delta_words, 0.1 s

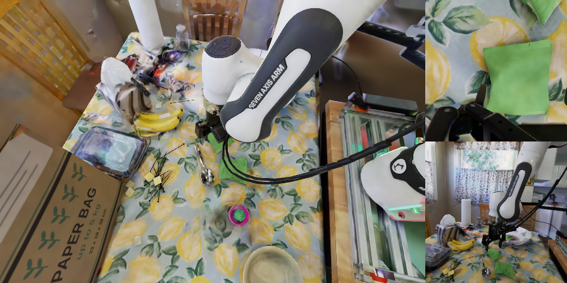R 19 593 333, -1 100 1, -88 0 -48, 88. Camera 638, 0 89 45, 100 -1 0

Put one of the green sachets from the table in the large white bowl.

R down 6 away 2 ccw 1
